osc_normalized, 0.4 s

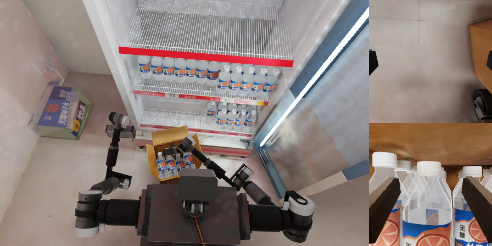R 439 131 283, 28 25 -93, 28 -95 -17, 47. L 467 411 398, 1 -1 -100, 0 -100 1, 82. Camera -99 44 1679, 48 0 -88, 4 -100 2

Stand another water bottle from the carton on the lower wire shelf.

[-0.002, -0.006, -0.068, 0.004, 0.002, 0.004, -0.12, 0.000, 0.000, 0.000, 0.000, 0.000, 0.000, -1.00]
